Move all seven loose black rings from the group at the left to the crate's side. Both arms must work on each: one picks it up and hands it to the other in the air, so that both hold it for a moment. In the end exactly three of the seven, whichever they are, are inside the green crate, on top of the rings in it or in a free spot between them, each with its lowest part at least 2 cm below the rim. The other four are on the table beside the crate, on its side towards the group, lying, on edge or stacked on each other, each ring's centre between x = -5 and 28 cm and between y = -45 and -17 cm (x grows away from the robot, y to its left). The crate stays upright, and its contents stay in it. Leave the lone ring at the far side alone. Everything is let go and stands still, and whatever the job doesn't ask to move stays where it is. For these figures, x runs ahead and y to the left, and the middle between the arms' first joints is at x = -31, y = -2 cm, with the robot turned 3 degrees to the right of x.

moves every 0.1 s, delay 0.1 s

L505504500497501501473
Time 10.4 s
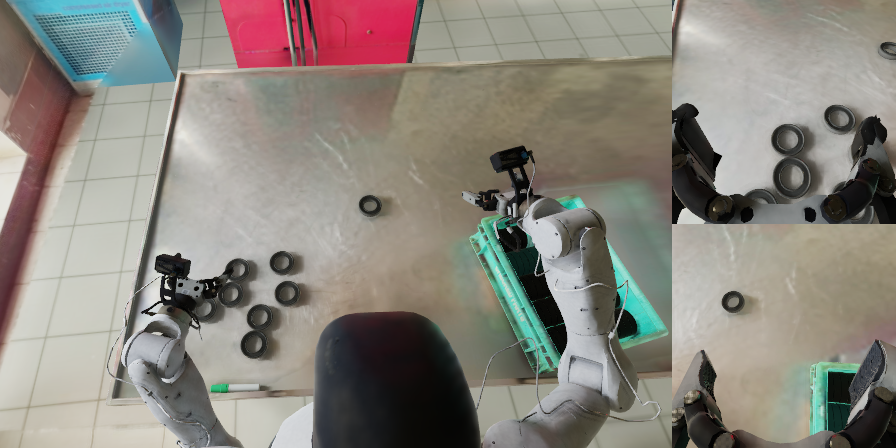C563 R585697377473555579595503531121e625711270 L418726344523526594597499476120e434754229

L510509500493501503473
L518514501488503505483
L524517501485504506500
L529521500482504508500
L533524500479505509500e463488515
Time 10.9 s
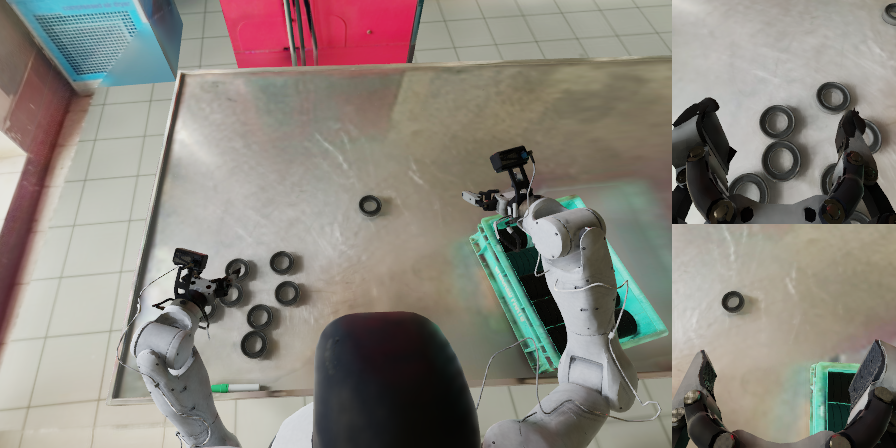C563 R585697377473555579595503531121e625711270 L425734344524546586596501473094e429753232

L535523499478506509500e456484521
L533526497477506511500
L533524497478506510500
L530526495477507512500e422429540
L526525494476506512500e443422551
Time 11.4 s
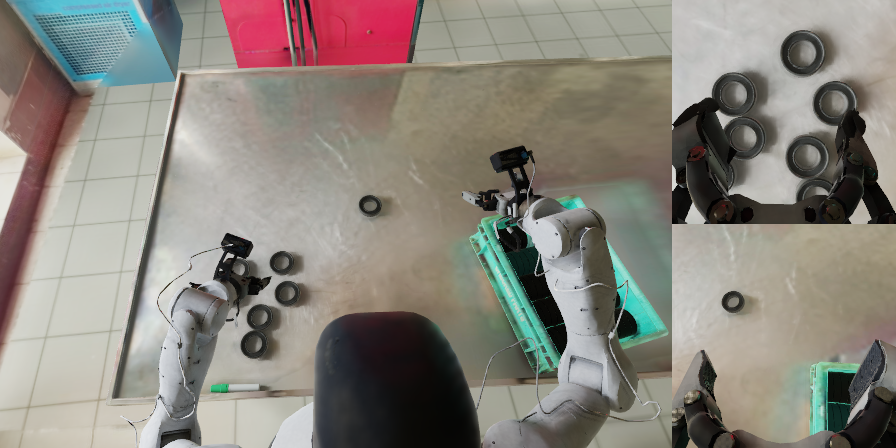C563 R585697377473555579595503531121e625711270 L443746342521578558593502464094e405738245

L523523495477505513500
L523520497478505512500
L524519497478505511500
L517516499481504511500
L515514499484504510500e523457542
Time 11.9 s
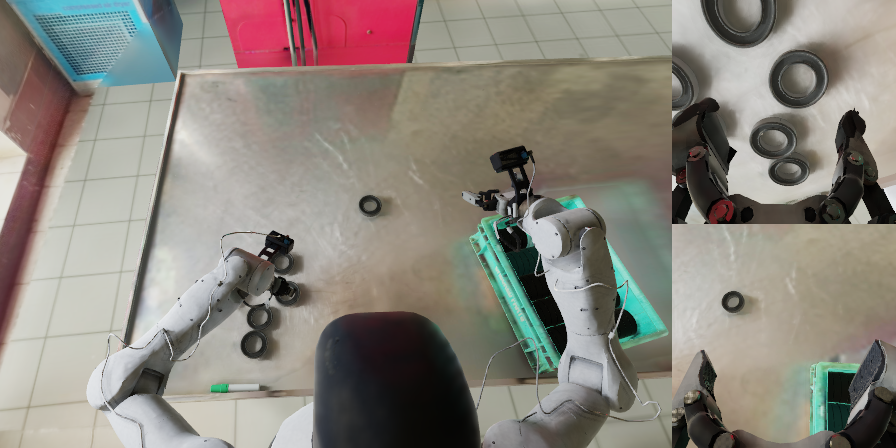C563 R585697377473555579595503531121e625711270 L457759337510598519589500455094e394707271

L508513500488503507500
L503514502491502505500
L500512500494501503500
L500508500497501502500e507488508
L500503500e503489505
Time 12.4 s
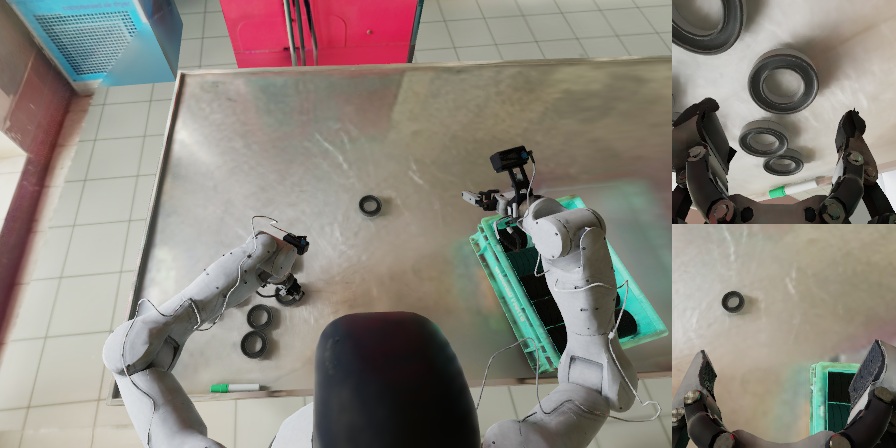C563 R585697377473555579595503531121e625711270 L461766336501600500587499451094e403697283

L498500502
hold
hold
hold
L502509502500499500500
L504516503
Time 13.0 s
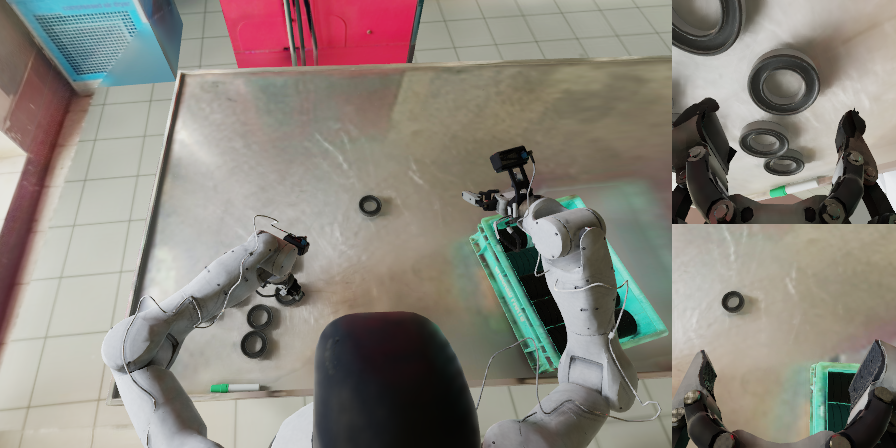C563 R585697377473555579595503531121e625711270 L460766336500600500587500451094e403694284

L503519501
L501512500e505491505
L500509500e504486506
L497507502
L499508501
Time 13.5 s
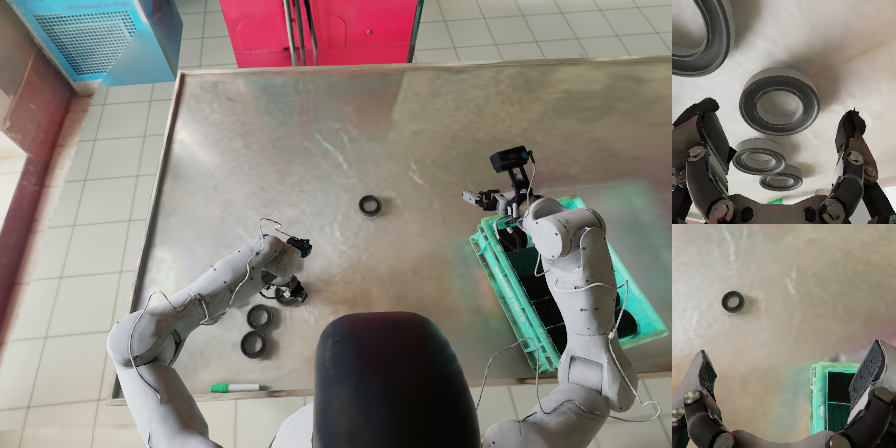C563 R585697377473555579595503531121e625711270 L462772337501600500587500451094e405693285

L500508499
L500509499e504492504
L499509499e505490505
L498505501
L499503500499500501465
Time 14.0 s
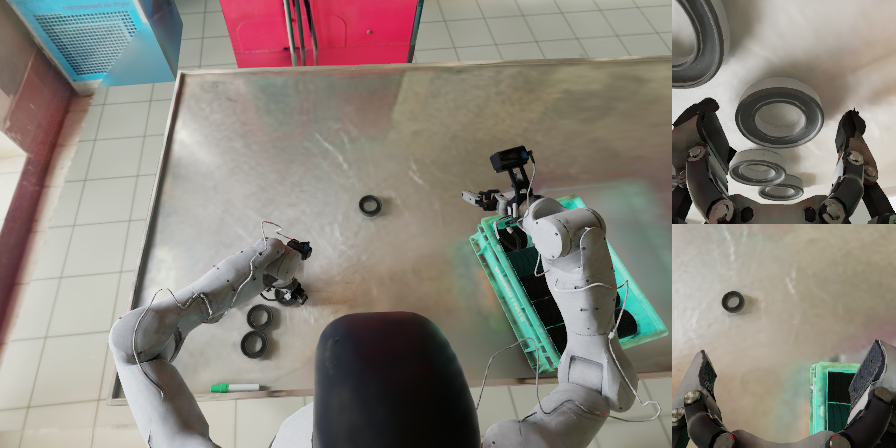C563 R585697377473555579595503531121e625711270 L461776337500600500587500451094e406691286

L500502500499500501465
L500501500500500500476
L501501499500501500485e501495501
L501501499500501500485e501494502
L501501499500500500485
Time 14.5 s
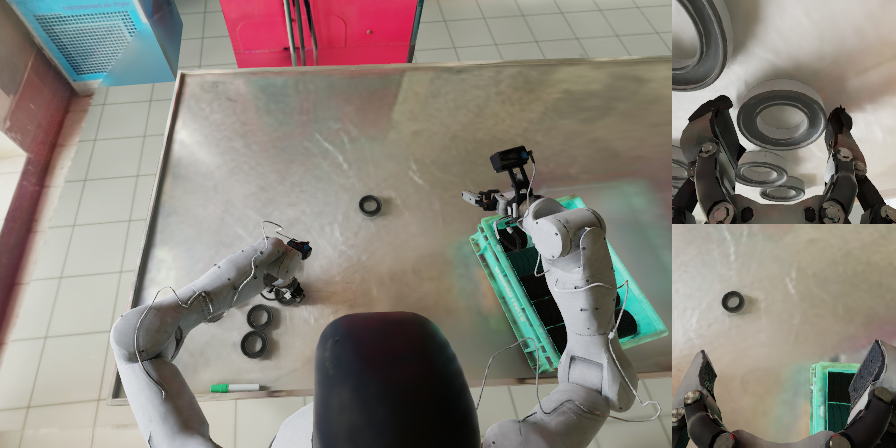C563 R585697377473555579595503531121e625711270 L461777337500600500587500451076e406690287

hold
hold
R495502497497500503481 L501493499
R491503494494501505481 L501485500500500498490
R483504489490501509487 L506476502502501493490
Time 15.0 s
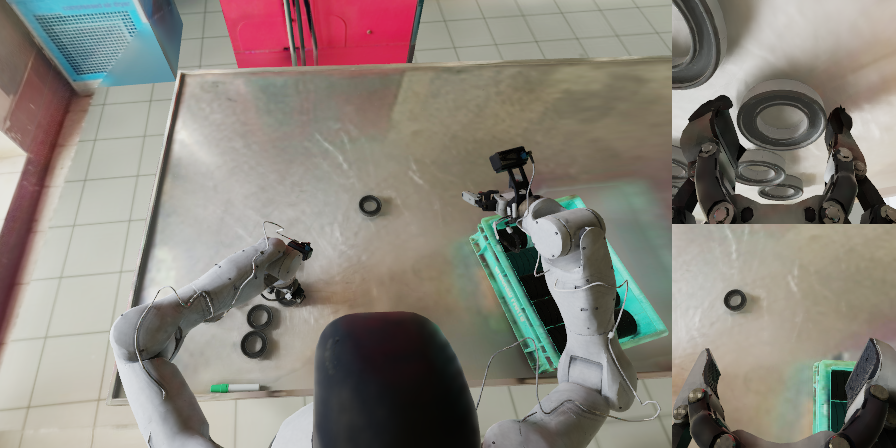C563 R584698376472557577595506530109e625710270 L462776337500600499587499451076e406689286

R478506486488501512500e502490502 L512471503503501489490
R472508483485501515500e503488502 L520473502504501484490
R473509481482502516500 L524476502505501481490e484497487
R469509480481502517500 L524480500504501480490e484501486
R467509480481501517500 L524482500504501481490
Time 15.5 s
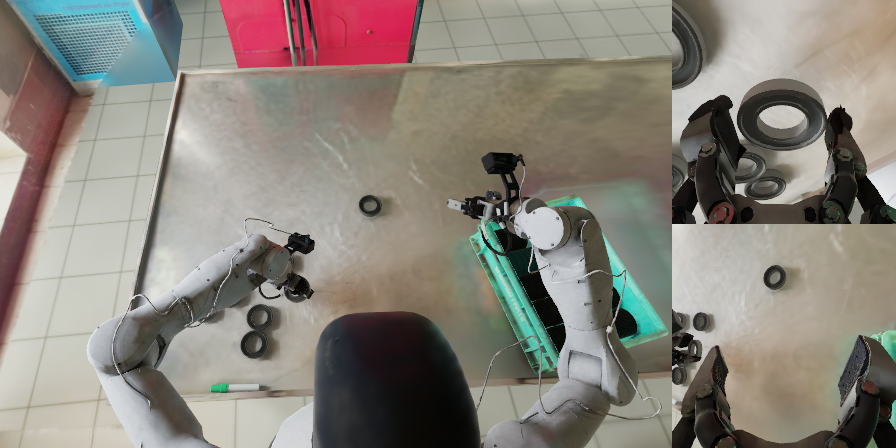C563 R571702367458566562590537521102e624708272 L471764337526597504583480448076e399688281

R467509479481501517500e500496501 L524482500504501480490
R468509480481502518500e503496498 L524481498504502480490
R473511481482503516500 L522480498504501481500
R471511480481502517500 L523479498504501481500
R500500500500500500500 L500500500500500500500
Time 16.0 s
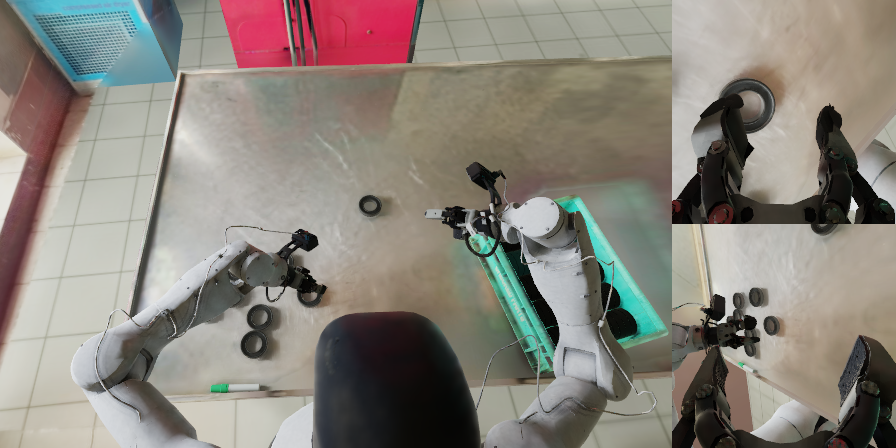C563 R555706357438567541573568500102e623709274 L484755336558581509570456444060e393691275

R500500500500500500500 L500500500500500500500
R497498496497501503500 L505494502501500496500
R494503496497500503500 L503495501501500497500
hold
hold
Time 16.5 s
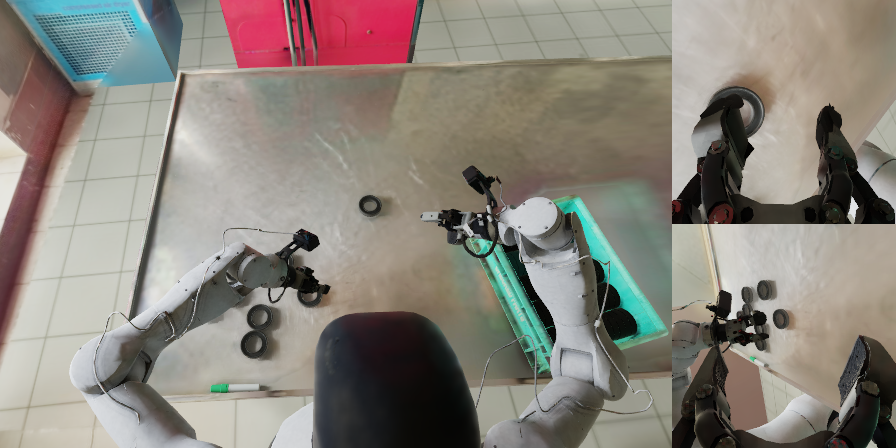C563 R553707356436566539571570497102e622710274 L486754335561579509568454443060e393692274

hold
hold
L498501501500500503534
L496503501500501506534
L495506500499502512523
L493508500498502515506
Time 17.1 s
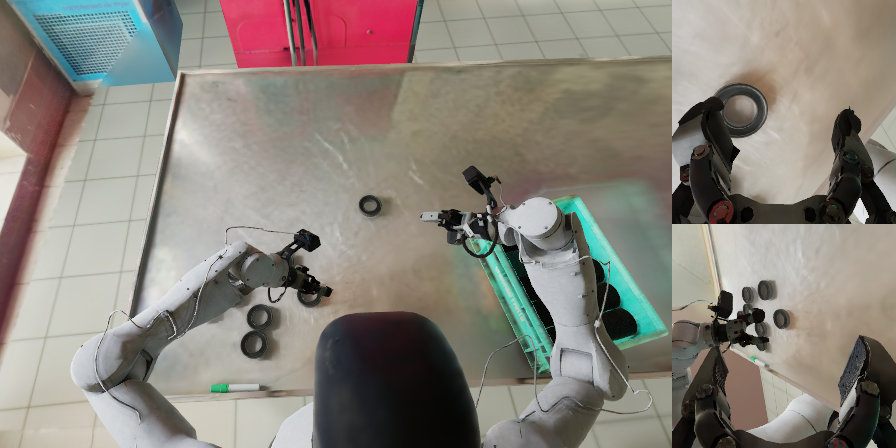C563 R553707356436566539571570497102e622710274 L484755335553584507571460442092e395690277

L493508501498503518500
L491509501498503521500
L491509501499504522500
L490509501499504522500
L491509502498503519500
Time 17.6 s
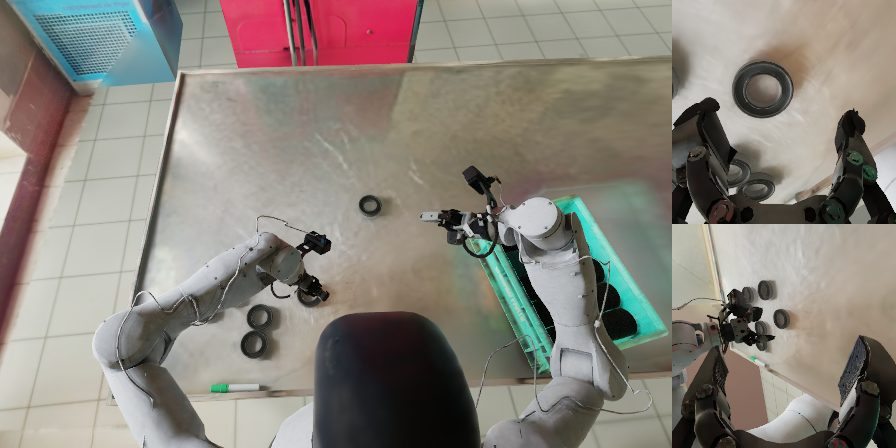C563 R553707356436566539571570497102e622710274 L480760335524597503577482439093e404686285

L492509502498502517500
L494512502499501512500
L497514501500501509500
L497512500500501505500e512492506
L499509499499501503500e509490504
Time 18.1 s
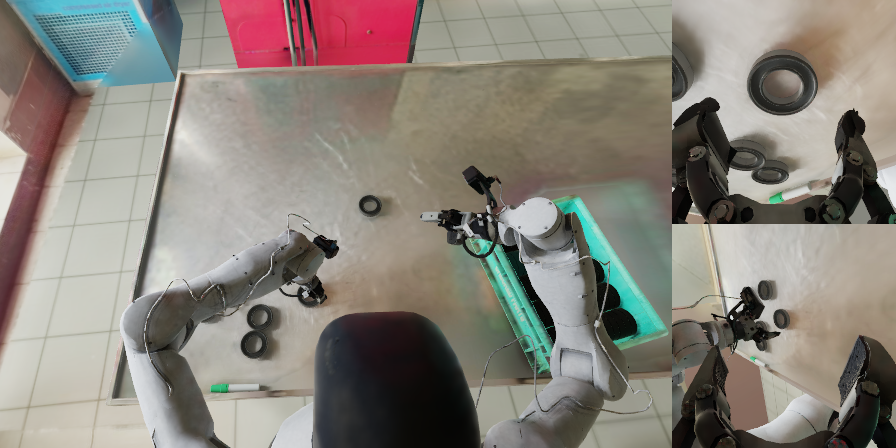C563 R553707356436566539571570497102e622710274 L477766335502600500577499437093e413683291

L497503502
hold
hold
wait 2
L502507502
L504513502
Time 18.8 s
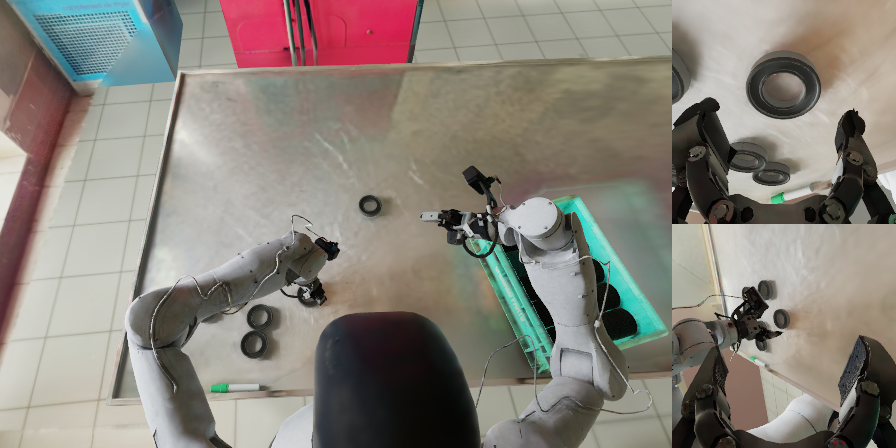C563 R553707356436566539571570497102e622710274 L477767336500600500577500436093e416681292

L504516501
L502511500
L500509500
L499508500e502496501
L499509499e503496501
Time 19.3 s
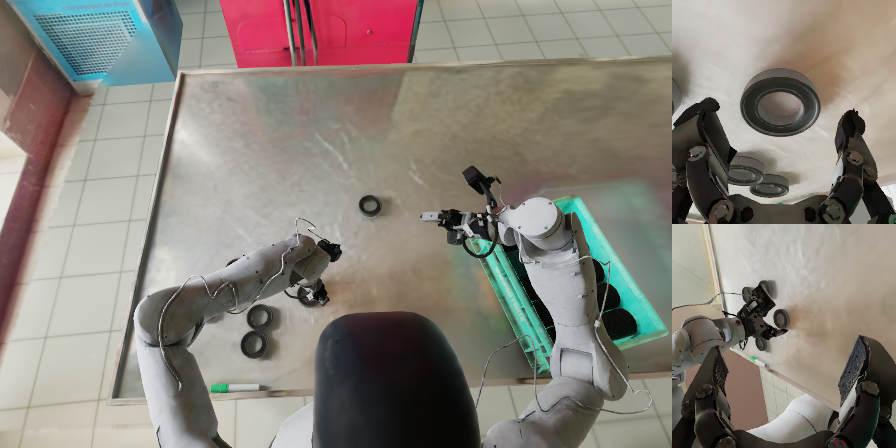C563 R553707356436566539571570497102e622710274 L478773336500600500577500436093e418683293

L498507500
L499507500
L500508500
L500506499500499499466
L499504500500500500466
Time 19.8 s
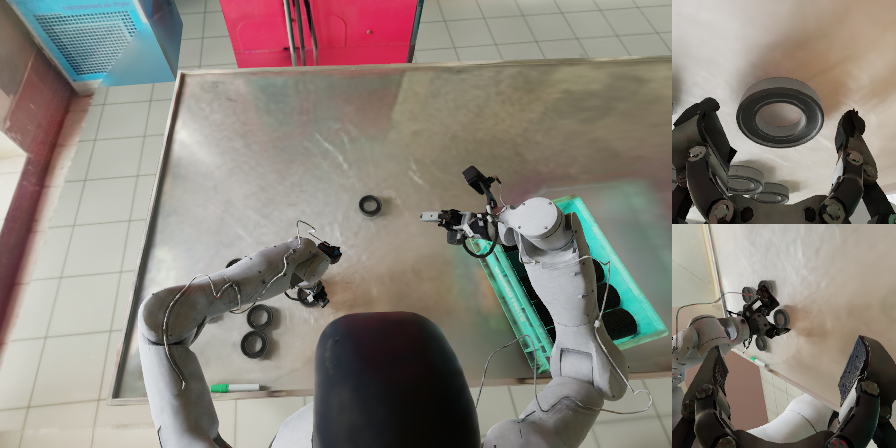C563 R553707356436566539571570497102e622710274 L478776336500600500577500437083e419683294

L499502499500500500477
L500501498499500500485
L500501498500500500485e502497501
L500501498500500500485
hold
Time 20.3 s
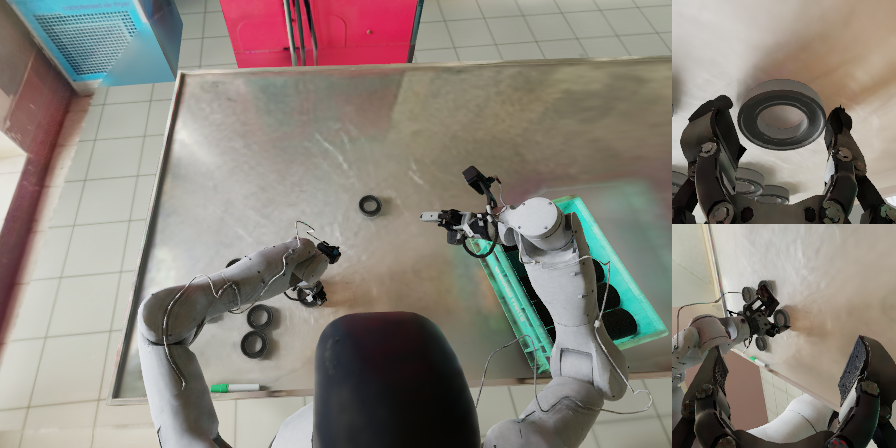C563 R553707356436566539571570497102e622710274 L478776336500600501577500437075e419683294

hold
hold
R497502498498500501500 L501492499499500499490
R493503495496500503500 L502483499500500498490
R487506491493500506500 L508473502502500491490
R483508488491501509500e504502494 L514469503503499484490
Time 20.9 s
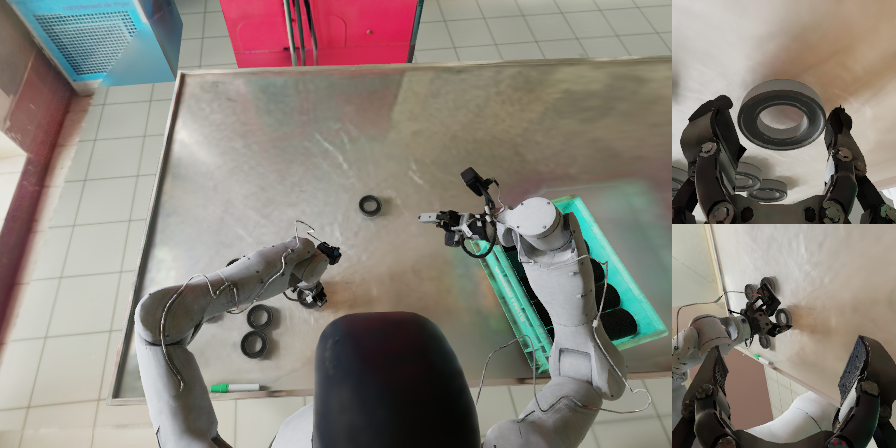C563 R551708354434566536569572494102e622711274 L479773335503600499577497436075e417682293

R479511485489501511500e504504493 L519471503503499479490
R481514484487501510500 L522474501503500476490
R478513483486501511500 L522476499503500475490
R476510483487501512500 L521477499503499475490
R478510484487501512500 L520475499503499476490
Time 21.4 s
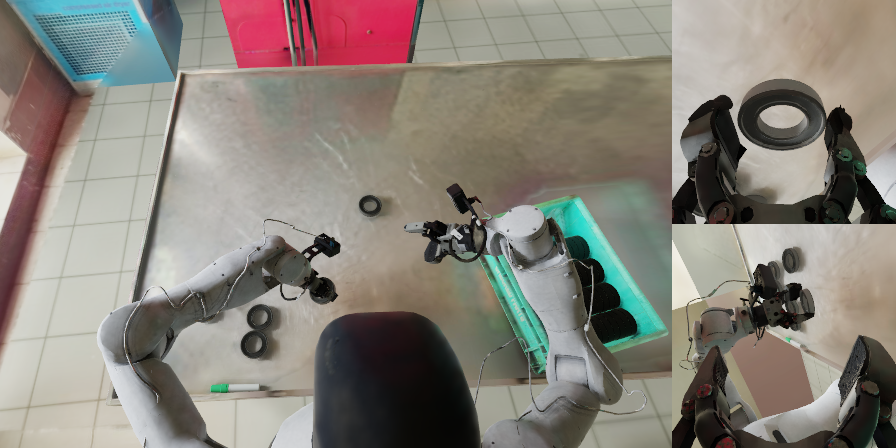C563 R540711347421557525552582477102e622715272 L489761334541591503571471436075e404683285

R480512484486502511500 L519474499503499476490
R480511485486502511500e505501492 L518471499503499475490e480520480
R479511485487501510500 L516471498503499475490e482521480
R480509486487501511500 L514468498503499475490
R479507485486501512500 L512467498502499476490
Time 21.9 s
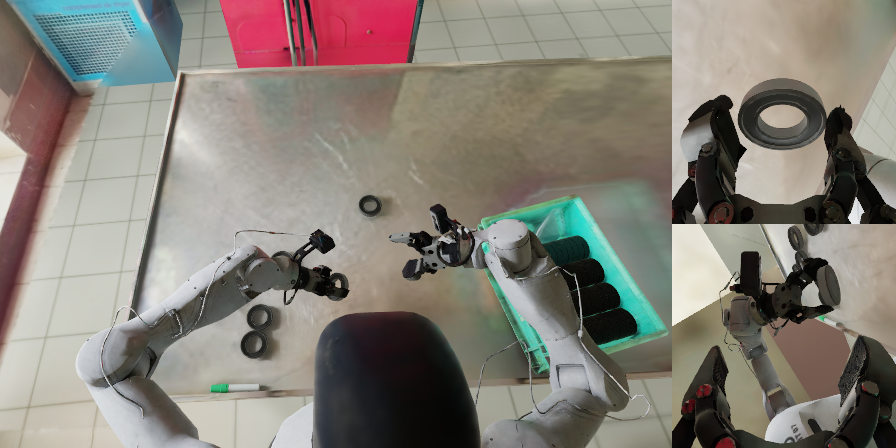C563 R527715338410541514531583454102e623718267 L500746332578562507550444434075e394692275

R479507486486501512500e498510494 L509465498503499476490
R478506487487501512500e499508494 L507465498503499475490
R477507488487501511500 L504464498502499475490
R475507487487501512500 L503464498502499476490
R472505488489500510500e495507500 L502467498502499479490e497516489
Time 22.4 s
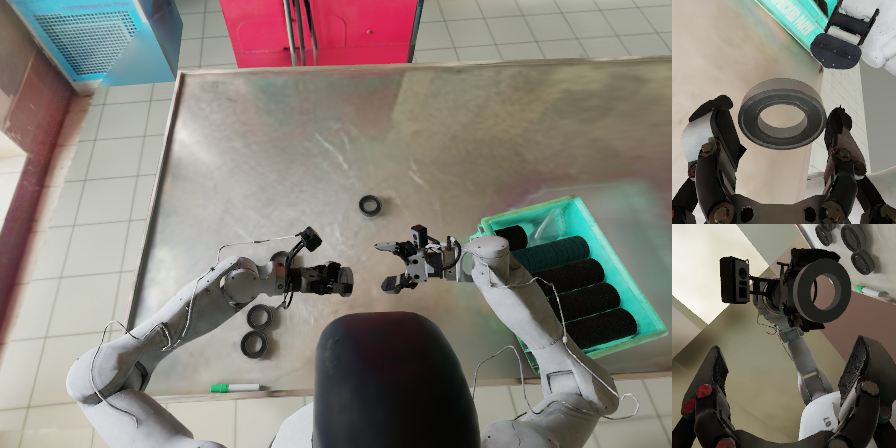C563 R517717333404525509514576437102e621723265 L504730330596526508525431432075e390697269

R471504491491500508500e497501504 L501470498502499481490e499516492
R476502494496500503500 L503477500502499486490
R479501496 L505483501501499490490
R486498498 L507490501501499494490
R491499499e503490506 L507495502
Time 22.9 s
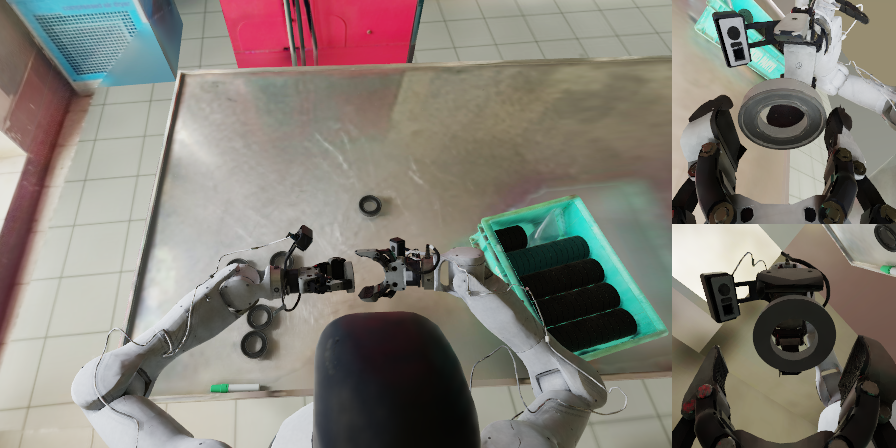C563 R505719330402517508507570429102e618726267 L506719329600501509507429430075e390702267

R496499500e506488504 L504497502
L501497502
L500497503
L500497503
L499497503
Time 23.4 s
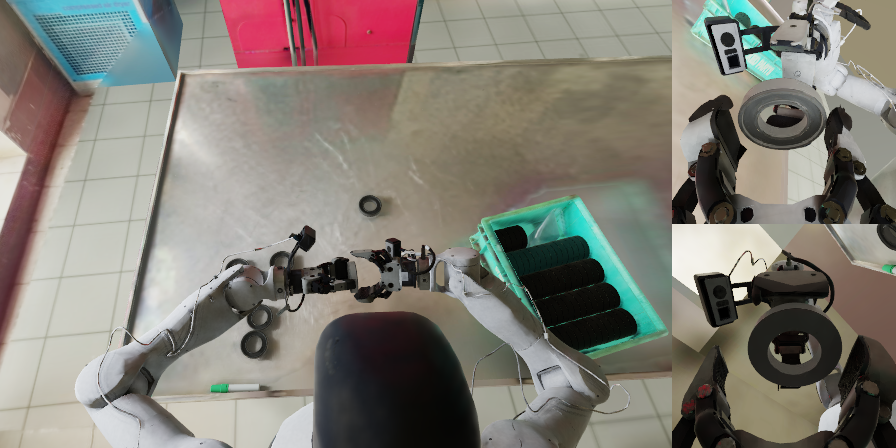C563 R503718329402517507507570429102e619724269 L508719329600500509506428430075e390703268

L499497503
L499498502
L499498502
L499499501
hold
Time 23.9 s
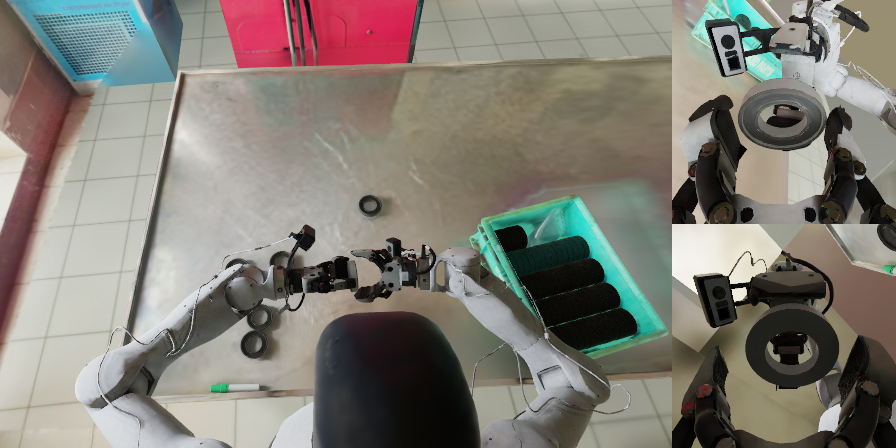C563 R503718330402517508507571429102e619724269 L508718329600499510506429430075e390703268

hold
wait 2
R500500500500500500460
R500500500500500500460
R500500500500500500470
R500499501500500501486 L501501498
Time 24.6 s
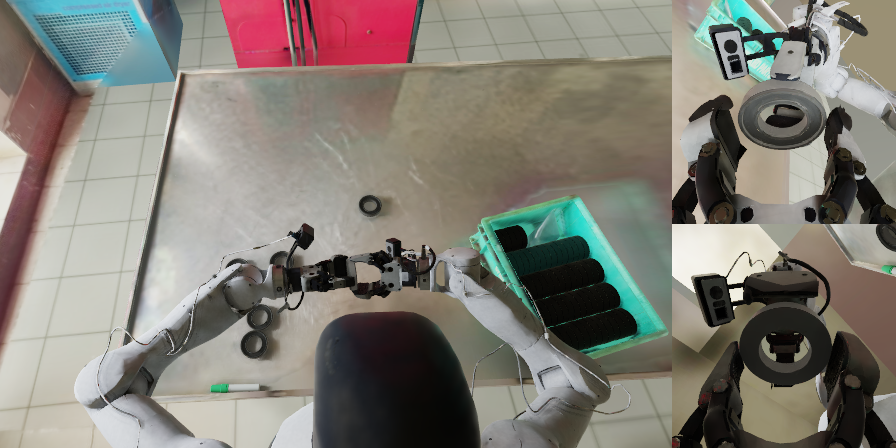C563 R504719329402517507507570429075e619724269 L508718330599499511507429430075e390703268

R500499501500500501486 L501501498
R500499500500500500486 L501501498
L501501499
hold
hold
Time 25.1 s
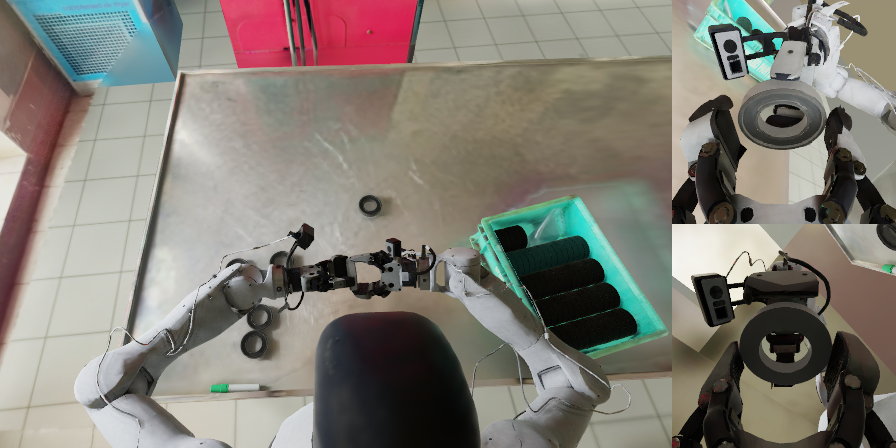C563 R504719329402517507507570429075e619724269 L508717330599499511507429430075e390703268

hold
L500501499500501501520
L500501499500501501520
R508502502501500498490 L492502500500500502515
R516506502502499496490e512483498 L483502503500499504500
R521515507505496490490e511477504 L481512509499499510500
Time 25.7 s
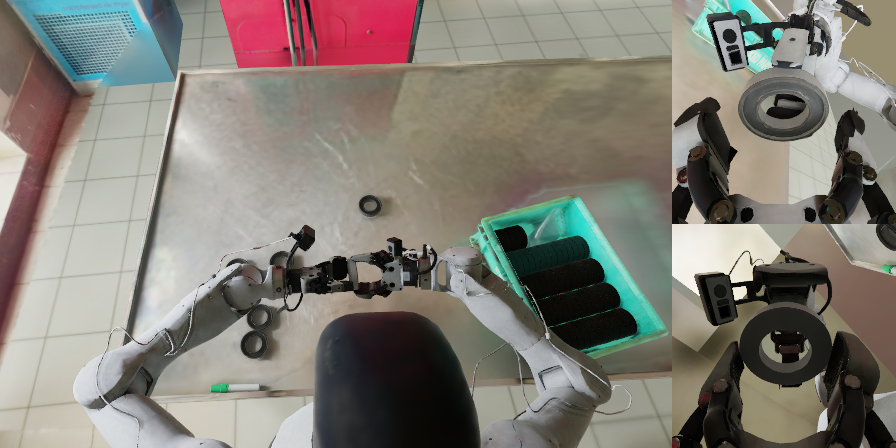C563 R505718329402518507508571430075e620723269 L506719329600502509508429430093e390702268

R522524511507495484490 L483520514498499515500
R522530515508494480490 L482526520498499520500
R523532517509493479490 L481529522498499523500
R523532520510492479490e497473519 L480529523499499523500
R524531521510492478490e497469520 L480529523499499523500
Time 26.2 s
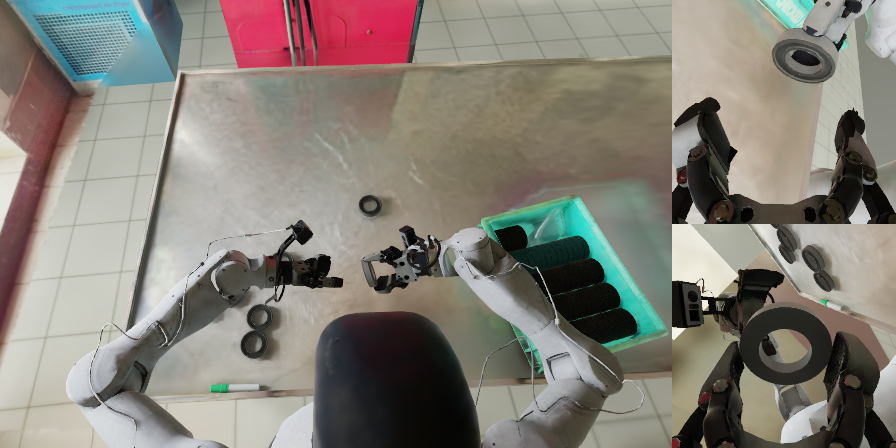C563 R517733336413549500541573445075e621712275 L497734336592538508533434433093e391697271

R528531523511492477490 L477528524498499523500e511496515
R528529524510492478490 L476527523498500523500e513497516
R529528525510493478490 L474524523498499522500
R530526525510493478490 L473523523498499523500
R532524526510492478490e489473515 L470522522499499523500
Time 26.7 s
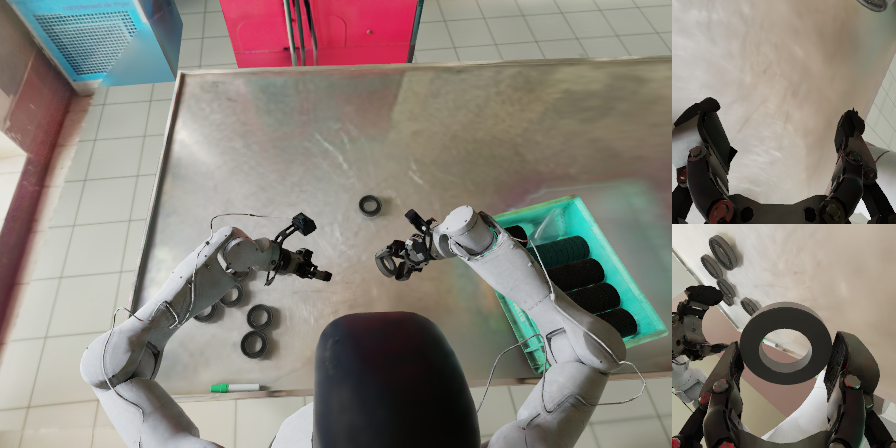C563 R530747347436576501571561464075e617701283 L486748345571570505555449435093e396694278

R533523527510492478490e488474515 L469520522499499523500
R536521529510493478490 L467518521498499523500
R535520529510493478490 L467516521498499523500
R535518530510492478490 L466515521498499523500
R534516530510492478490 L465514521498499523500
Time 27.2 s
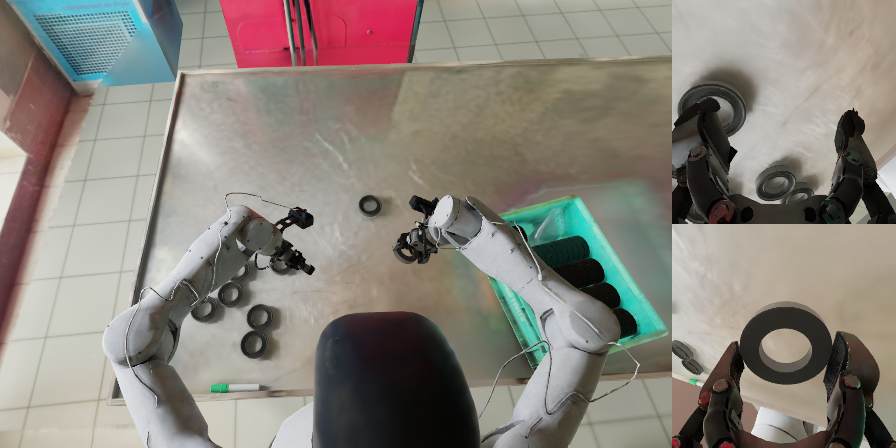C563 R547757361468594511593533485075e611691290 L470759354536593502572474436093e406689287

R530514526509494480490 L469512518498499521500
R525514521507495483490 L474510514499499518500
R517513514505496487490 L483509509499499514500
R512513509504497489490 L488509506499499510500
R506510504503498493490 L494507503500500506500
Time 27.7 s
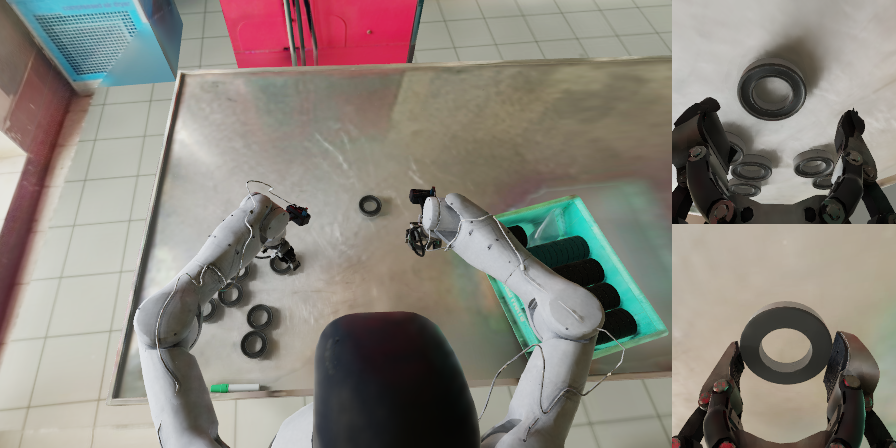C563 R558764372495597522600506498075e605688294 L458766360505600500577496436093e418686293

R504508502502499496490 L495505502500499504500e508491504
R503505500 L497502501e506490503
R503504499 L496498503
R503503499 L498498502
R503503499
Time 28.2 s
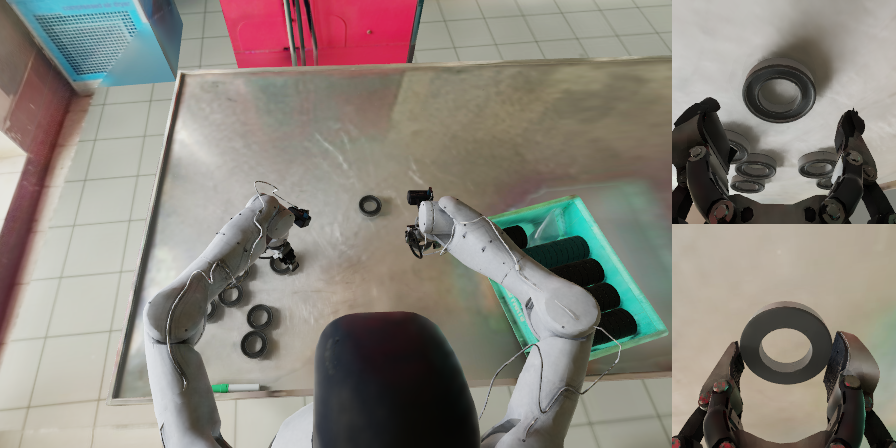C563 R559765373499597524600501500075e604688295 L457768361499600499577500436093e421685295

R503503499 L500499501
R503503499 L499498501
R502502499 L499499501
R501502499
R501501500
hold
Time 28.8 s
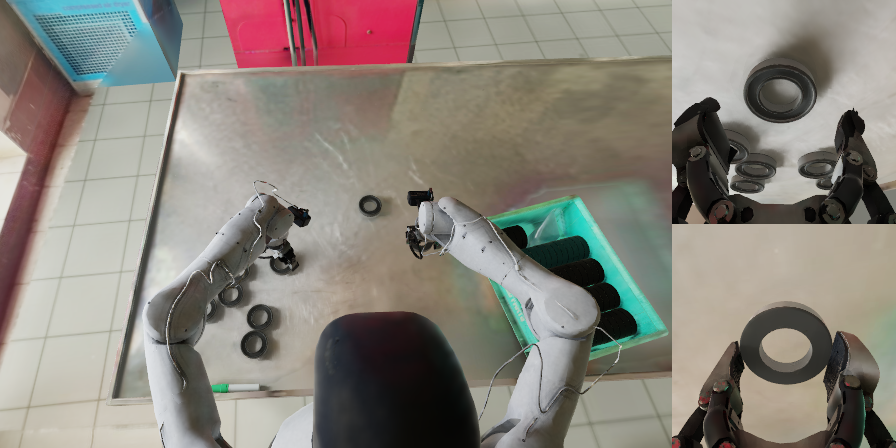C563 R559766373499597524600501500075e604688295 L457767361499600499577500436093e421685295

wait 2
R501507499 L499507500
R501513498 L499513500
R501515497 L499516499
R500509498499499499490 L500511499
R500507499 L499509499
